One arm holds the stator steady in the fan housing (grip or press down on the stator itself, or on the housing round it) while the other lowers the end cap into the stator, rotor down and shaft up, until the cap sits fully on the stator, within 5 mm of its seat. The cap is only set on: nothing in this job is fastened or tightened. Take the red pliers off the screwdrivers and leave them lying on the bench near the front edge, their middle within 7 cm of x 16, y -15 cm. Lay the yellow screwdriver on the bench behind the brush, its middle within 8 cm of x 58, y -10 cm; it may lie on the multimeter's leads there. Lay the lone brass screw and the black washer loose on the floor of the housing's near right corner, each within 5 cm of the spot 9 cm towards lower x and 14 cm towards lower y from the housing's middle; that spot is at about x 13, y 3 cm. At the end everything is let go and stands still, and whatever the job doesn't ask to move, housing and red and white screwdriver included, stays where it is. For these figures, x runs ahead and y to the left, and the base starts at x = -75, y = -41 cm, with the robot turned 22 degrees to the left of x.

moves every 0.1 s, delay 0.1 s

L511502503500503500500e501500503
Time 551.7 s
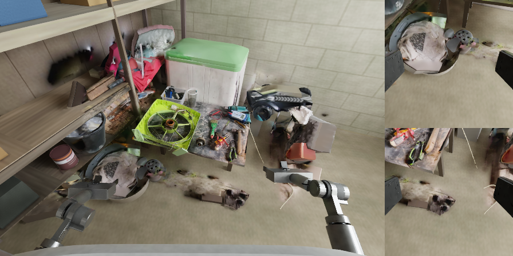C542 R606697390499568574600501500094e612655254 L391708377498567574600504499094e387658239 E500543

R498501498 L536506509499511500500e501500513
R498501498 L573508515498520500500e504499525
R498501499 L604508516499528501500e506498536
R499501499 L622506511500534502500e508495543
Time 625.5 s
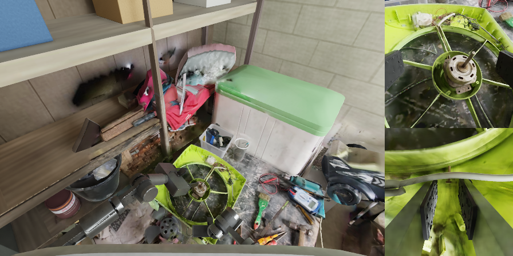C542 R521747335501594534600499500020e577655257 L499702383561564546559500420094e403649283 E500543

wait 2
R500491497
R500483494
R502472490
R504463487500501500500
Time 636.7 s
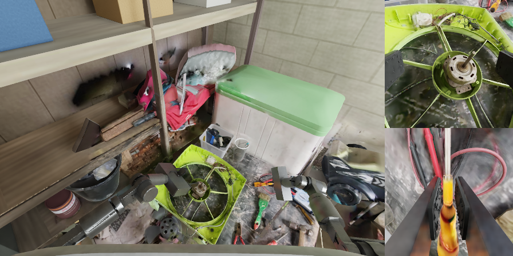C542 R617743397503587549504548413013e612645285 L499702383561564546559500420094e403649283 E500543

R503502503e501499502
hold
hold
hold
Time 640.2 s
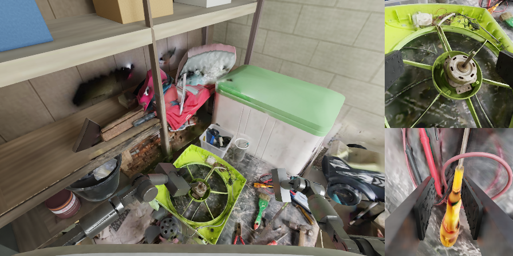C542 R618744397503586551503551414026e612645284 L499702383561564546560500420094e403649283 E500543

R501468476
R500467477
R500482486
R501498496
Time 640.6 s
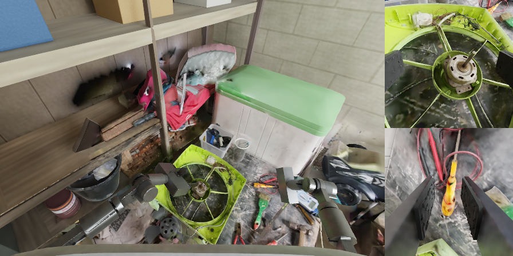C542 R617731388503586551504550414026e614651271 L499702383561564546559500420094e403649283 E500543

hold
hold
hold
hold
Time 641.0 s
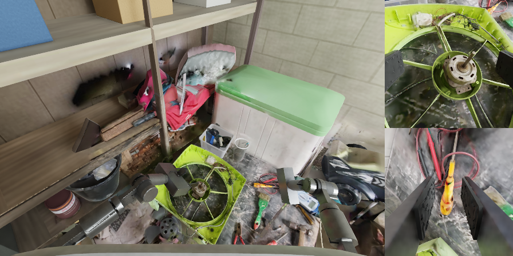C542 R617731388503586550504550414026e614651270 L499702383561564546559500420094e403649283 E500543

hold
hold
hold
hold
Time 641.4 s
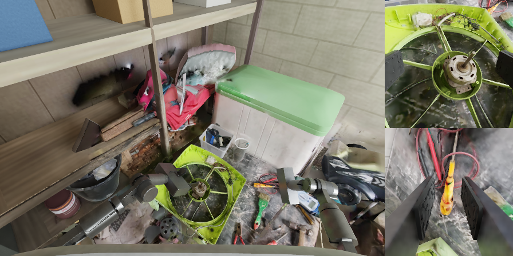C542 R617731388503586550504550414026e614651270 L499702383561564546559500420094e403649283 E500543

hold
hold
hold
hold
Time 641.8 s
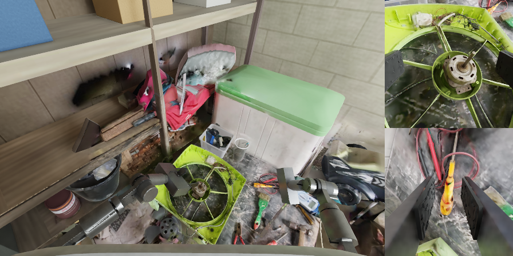C542 R617731388503586550504550414026e614651270 L499702383561564546559500420094e403649283 E500543

hold
hold
hold
hold
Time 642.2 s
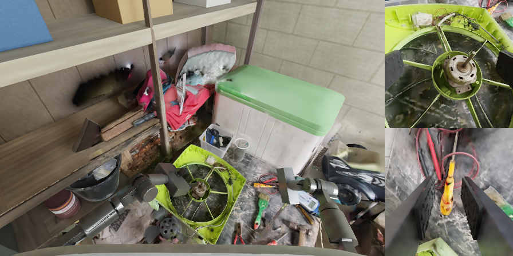C542 R617731388503586550504550414026e614651270 L499702383561564546559500420094e403649283 E500543

done
